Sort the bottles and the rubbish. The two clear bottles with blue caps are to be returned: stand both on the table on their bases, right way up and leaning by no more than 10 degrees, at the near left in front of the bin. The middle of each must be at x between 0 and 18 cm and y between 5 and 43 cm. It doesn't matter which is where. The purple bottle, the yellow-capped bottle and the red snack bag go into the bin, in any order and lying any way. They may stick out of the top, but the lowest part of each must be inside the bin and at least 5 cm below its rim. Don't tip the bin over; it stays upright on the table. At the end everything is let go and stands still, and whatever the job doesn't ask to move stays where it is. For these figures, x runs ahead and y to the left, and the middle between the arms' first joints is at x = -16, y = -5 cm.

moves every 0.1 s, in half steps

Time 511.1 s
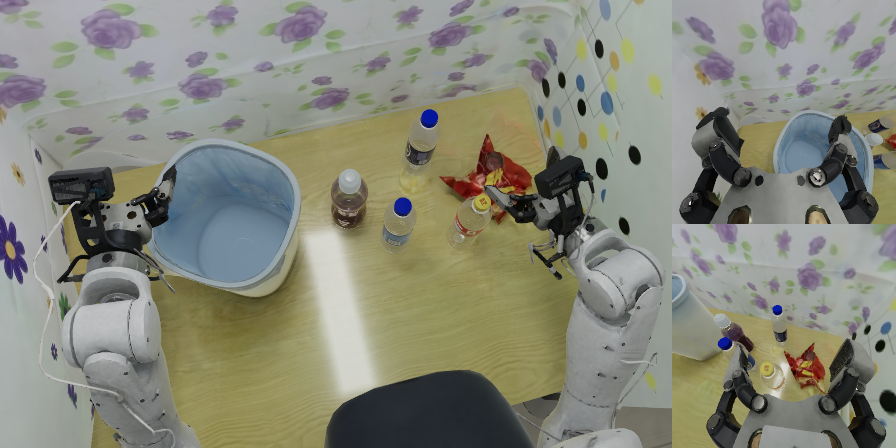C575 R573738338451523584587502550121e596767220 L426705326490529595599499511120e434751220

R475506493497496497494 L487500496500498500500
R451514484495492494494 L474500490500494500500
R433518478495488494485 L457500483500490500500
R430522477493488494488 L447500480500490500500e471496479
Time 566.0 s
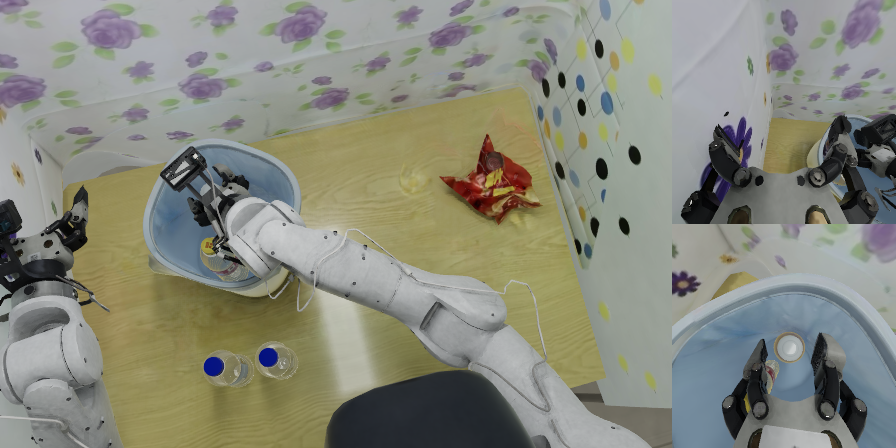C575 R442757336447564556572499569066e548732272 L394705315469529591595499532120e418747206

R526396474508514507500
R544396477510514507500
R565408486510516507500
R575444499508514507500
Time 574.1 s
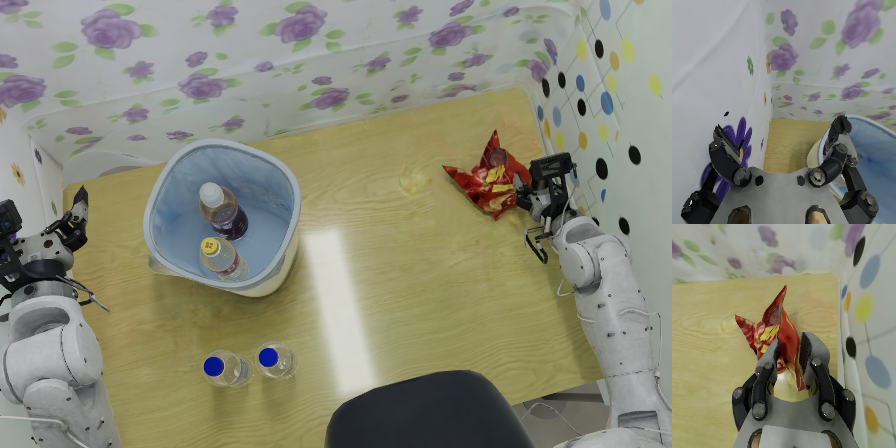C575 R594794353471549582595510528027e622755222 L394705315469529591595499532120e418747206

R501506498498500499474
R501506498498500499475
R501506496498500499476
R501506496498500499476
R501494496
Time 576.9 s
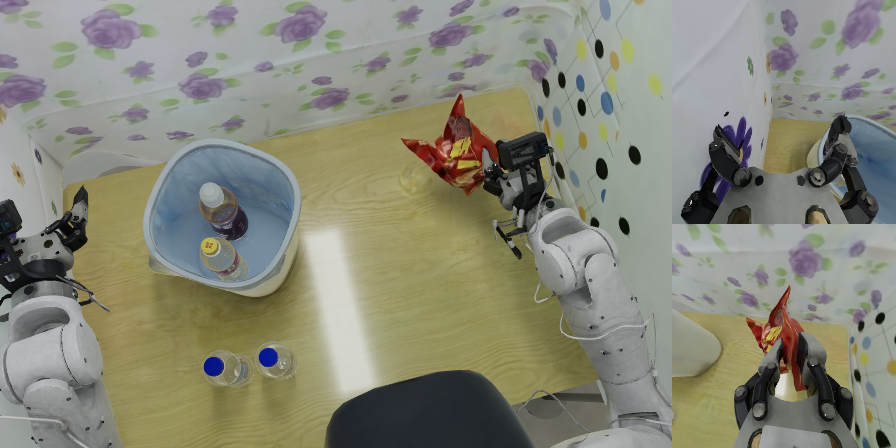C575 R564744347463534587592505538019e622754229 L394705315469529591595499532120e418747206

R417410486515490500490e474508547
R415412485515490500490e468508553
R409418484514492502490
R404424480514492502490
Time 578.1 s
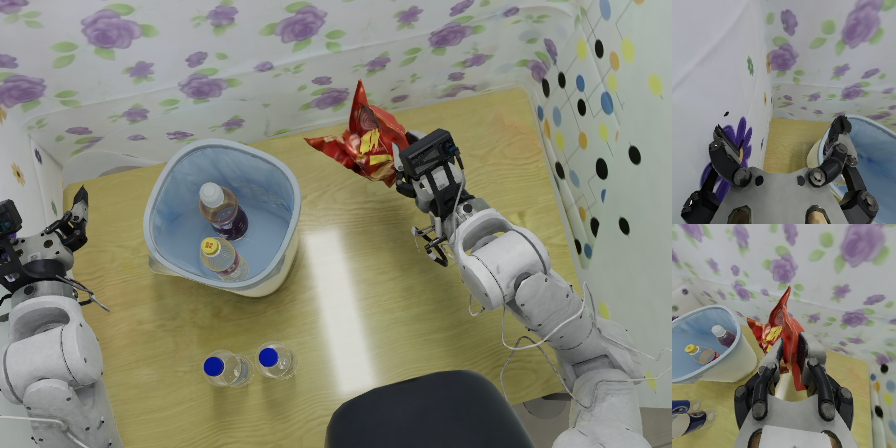C575 R524715339451525583586497552019e605752257 L394705315469529591595499532120e418747206

R451484490499494498490
R437488486495492494490
R426484481497490495490
R451486488499494498490
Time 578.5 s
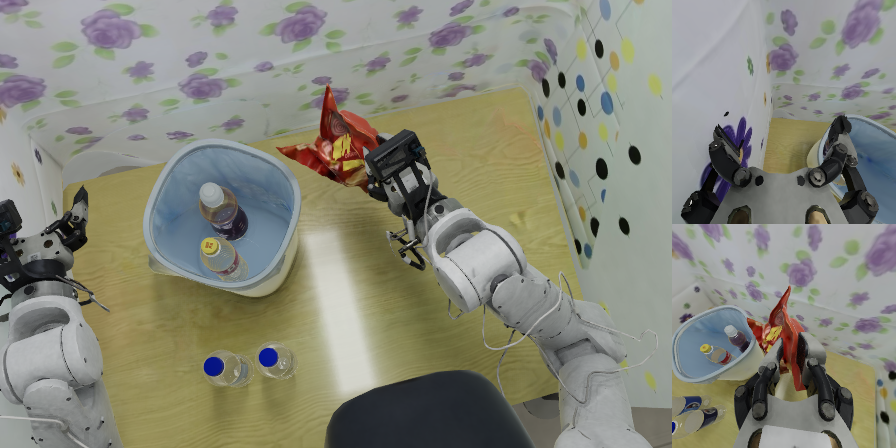C575 R511711336447528580583496556018e596749265 L394705315469529591595499532120e418747206

R450492487497494497490
R437494486497492495490
R425492480497490495490e462470537
R452494486497494495490e483472530
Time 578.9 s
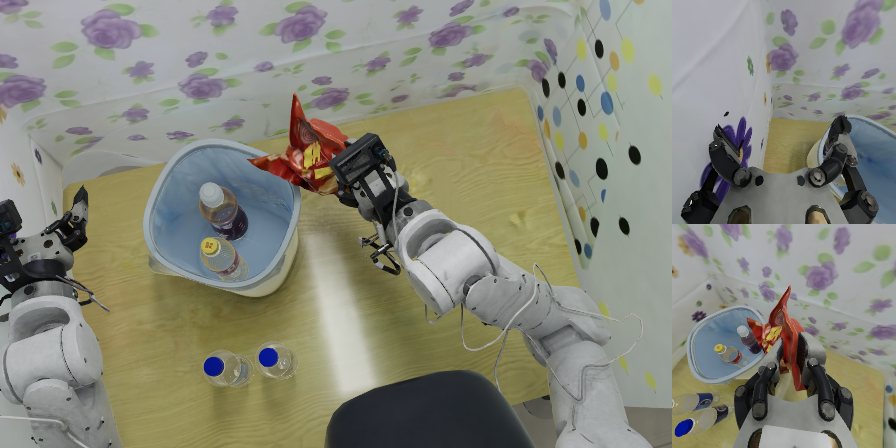C575 R500710333444531577580495560018e589745270 L394705315469529591595499532120e418747206

R452494486499494496490
R438494484497492495490
R425494480495490494490
R450494487499494496490
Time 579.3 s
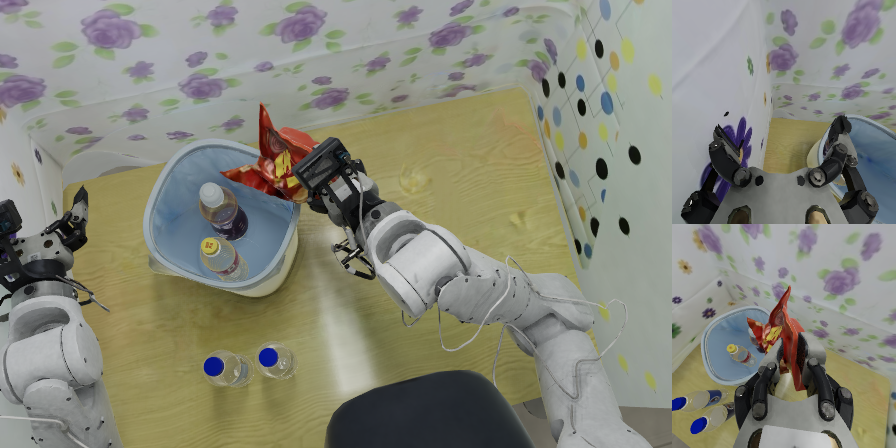C575 R489709330441534573577494564018e581741275 L394705315469529591595499532120e418747206

R450496487499494496490e479468523
R438498484497492495490e471462527
R428490481498490493490
R452494486497494495490
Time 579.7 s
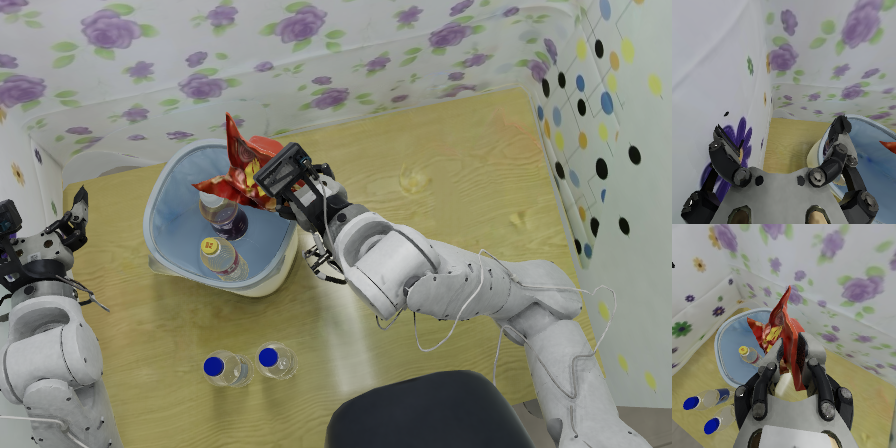C575 R477708327439537570573493568018e575735279 L394705315469529591595499532120e418747206

R452500486497494497490
R438506484497492495490e467470513
R425506480497490495490e459464513
R453502490499496496490
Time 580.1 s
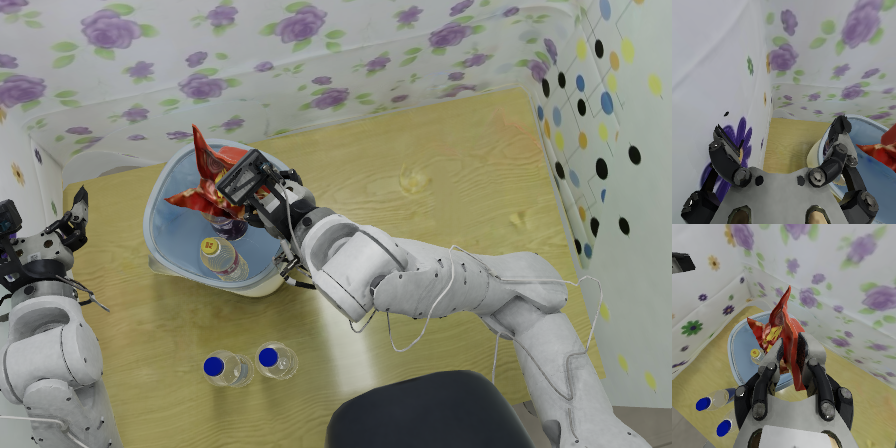C575 R466708324436540566569492572018e568730281 L394705315469529591595499532120e418747206

R469530493494498492490
R473558494489500486490
R469572491488498484490e485488502
R479568494491500489490e499494504
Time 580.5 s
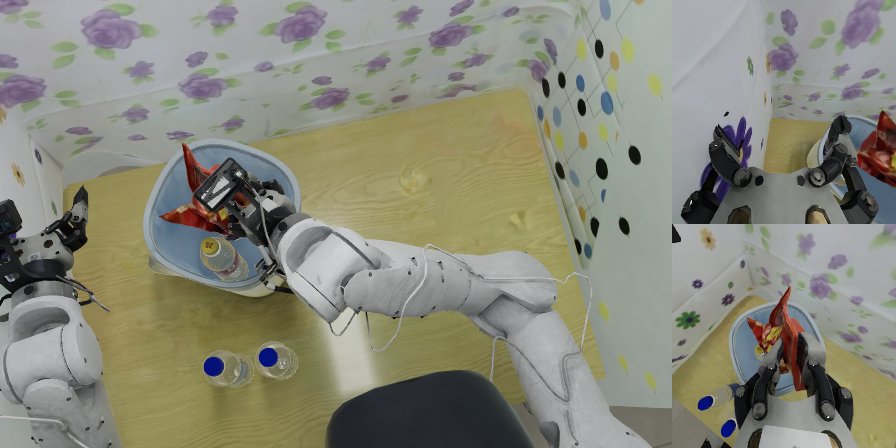C575 R460718322439549562568492573018e565729280 L394705315469529591595499532120e418747206

R494556500494502492490
R498550501495500494490
R498534499
R500530500
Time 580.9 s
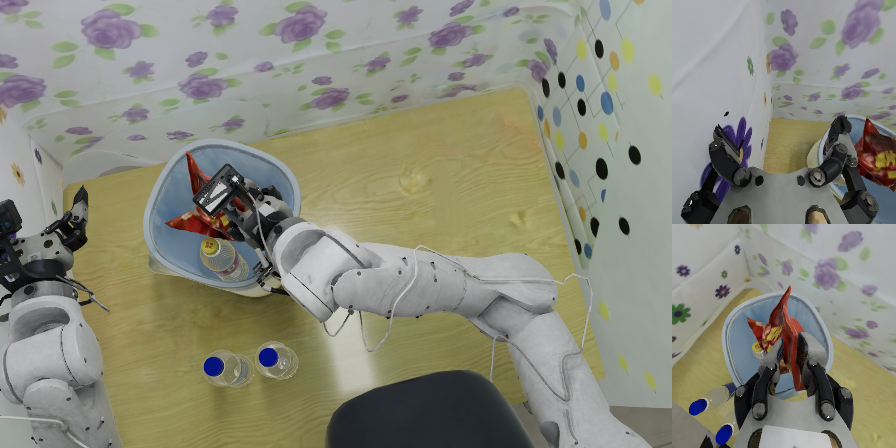C575 R459725322440552561568492573018e565730280 L394705315469529591595499532120e418747206

R500528500e512498503
R500528500499500498490e511494505
R502520501
R500516500
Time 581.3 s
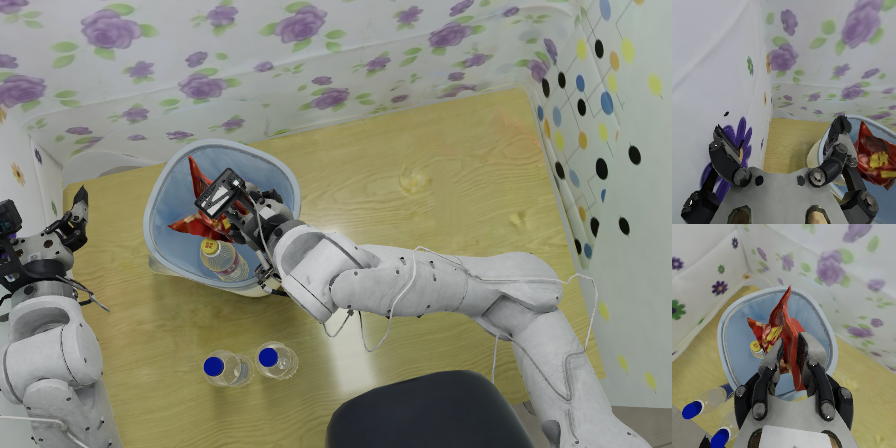C575 R459730322441552561568492573018e567731280 L394705315469529591595499532120e418747206

R502518501
R502520501
R500520500
R499514498
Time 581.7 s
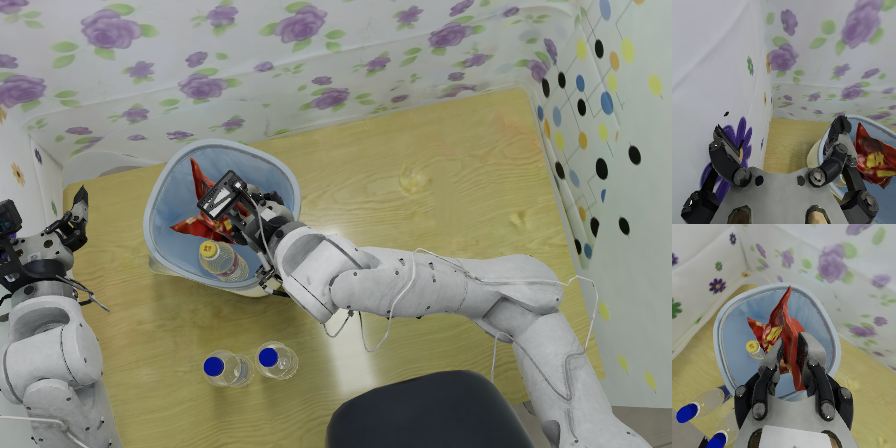C575 R459733322441552561568492573018e568732280 L394705315469529591595499532120e418747206

R501506498e501494504
hold
hold
hold
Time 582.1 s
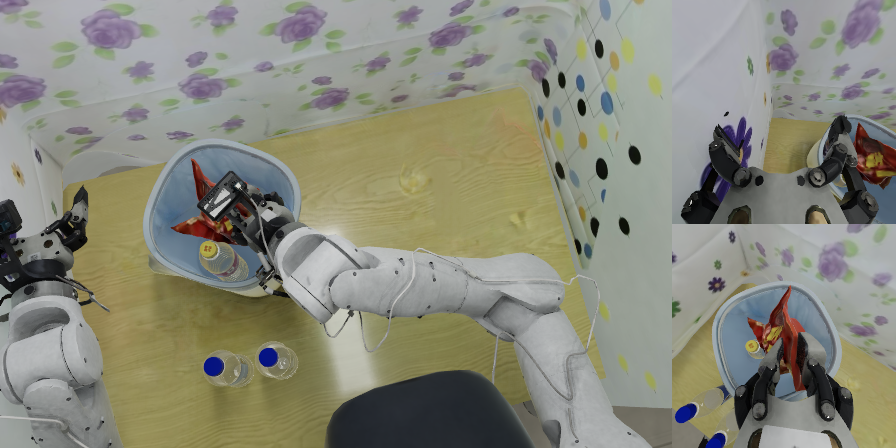C575 R459733322441553561568492573018e568731280 L394705315469529591595499532120e418747206

hold
R498502499499500498526
R500502500499500498526
R500500500500500500521
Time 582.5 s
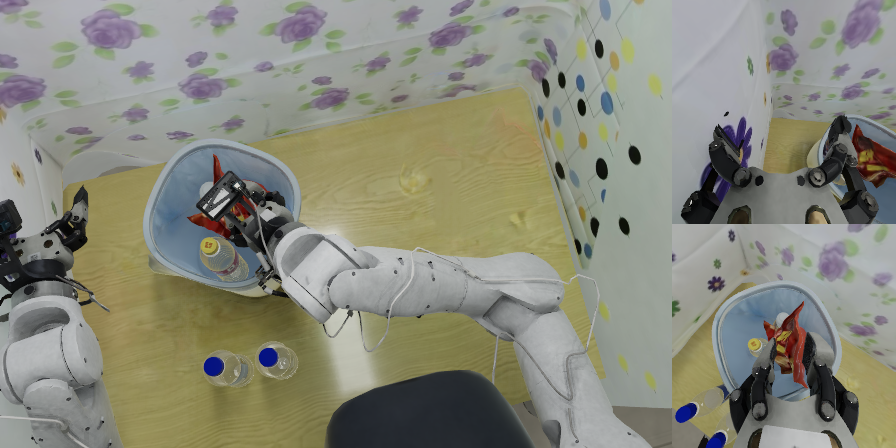C575 R459733322441553561568492573040e568731280 L394705315469529591595499532120e418747206

R500502500500500500505
hold
hold
hold
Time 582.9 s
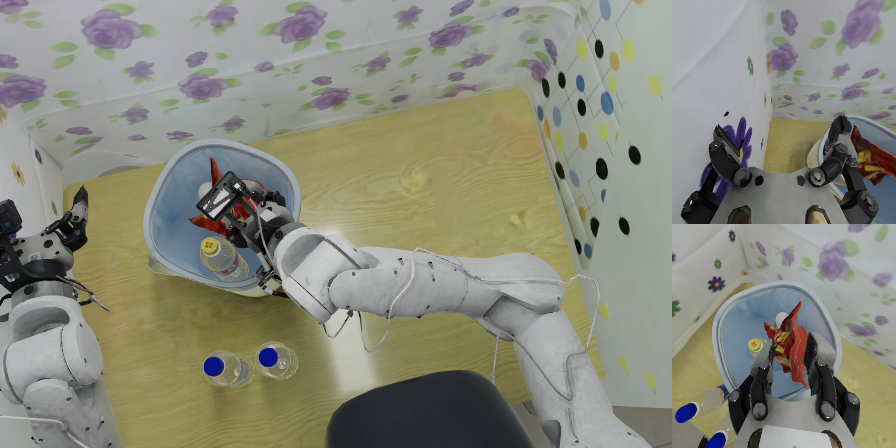C575 R459733322441553561568492573043e569731280 L394705315469529591595499532120e418747206

R515476486499498504508
R530450469499496510508
R538426461499496516515
R541424458499494516511
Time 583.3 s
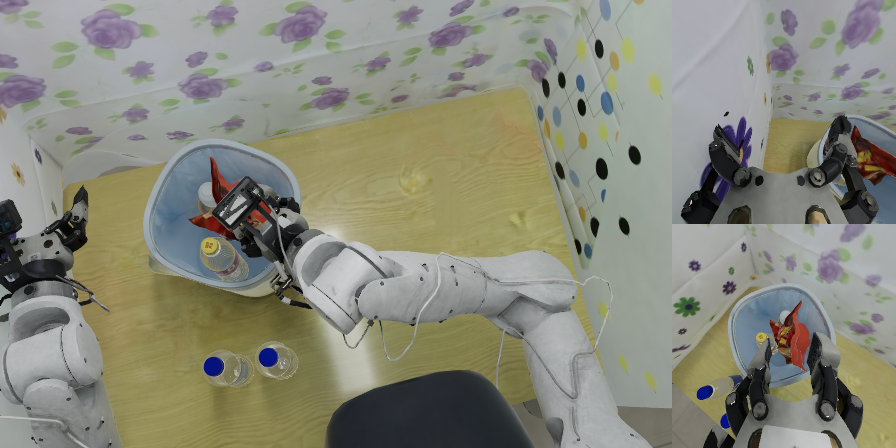C575 R464726317437551559567496574053e573731281 L394705315469529591595499532120e418747206

R526452474499496510507
R510482493
hold
hold
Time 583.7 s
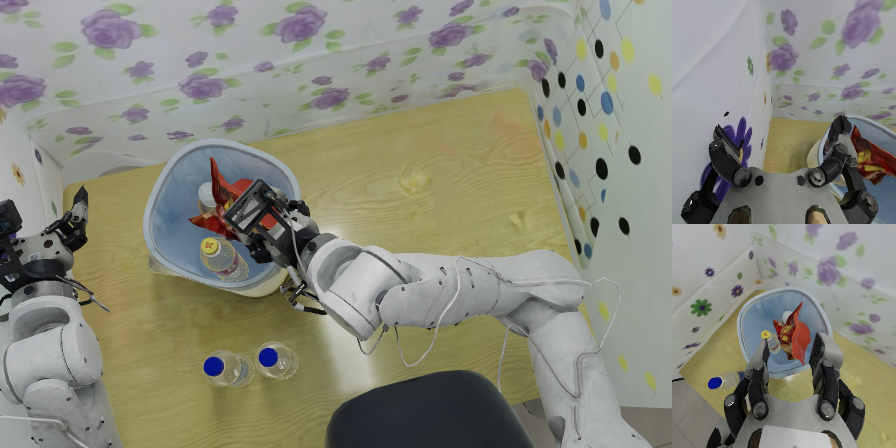C575 R467720314434548558566499576060e575731281 L394705315469529591595499532120e418747206

hold
hold
hold
hold
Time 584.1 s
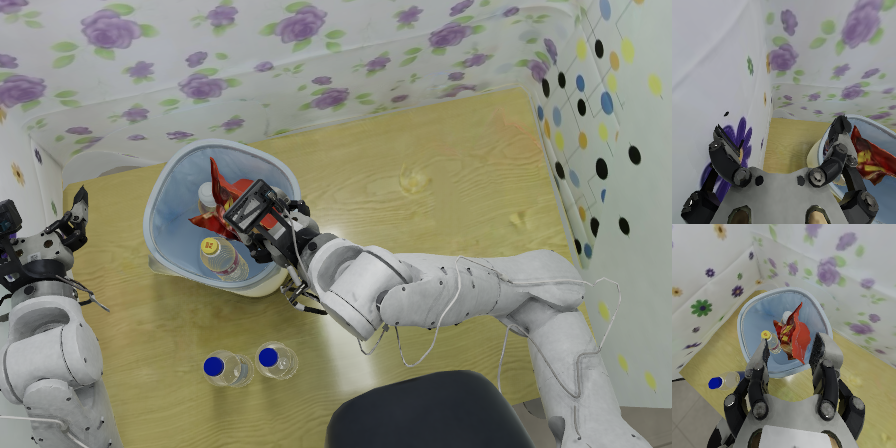C575 R467720314434548558566499575060e575731281 L394705315469529591595499532120e418747206

hold
hold
hold
hold
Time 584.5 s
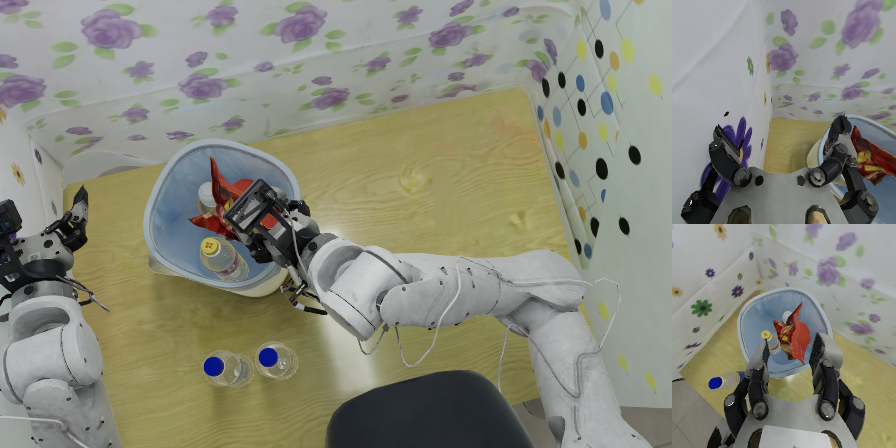C575 R467720314434548558566499575060e576731281 L394705315469529591595499532120e418747206

hold
hold
hold
hold
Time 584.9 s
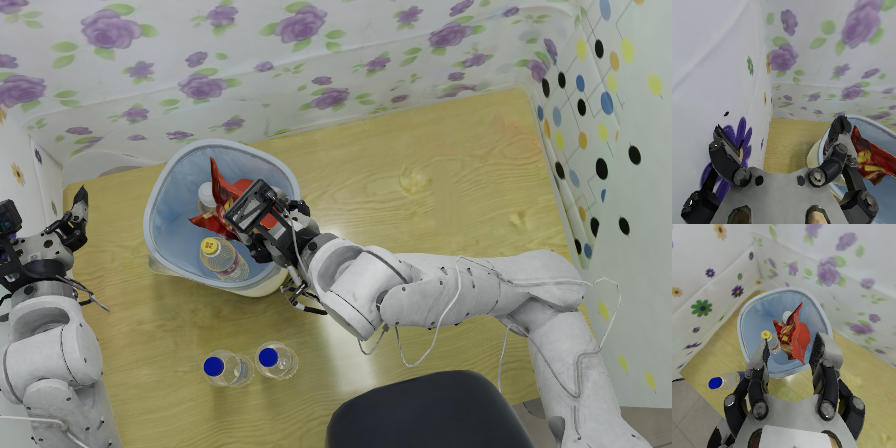C575 R467720314434548558566499575060e576731281 L394705315469529591595499532120e418747206

done
